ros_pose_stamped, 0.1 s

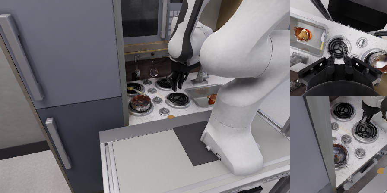R 340 12 153, 5 -7 -100, -32 95 -8, 28. Camera -308 359 588, 79 -22 -57, -27 -96 0
pose: {position: {x: 0.3397, y: 0.0123, z: 0.1525}, orientation: {x: -0.161, y: 0.986, z: -0.038, w: 0.020}}
gripper: {position: 0.0280}

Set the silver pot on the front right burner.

pose: {position: {x: 0.3407, y: 0.0531, z: 0.1609}, orientation: {x: -0.165, y: 0.986, z: -0.034, w: 0.005}}
gripper: {position: 0.0282}
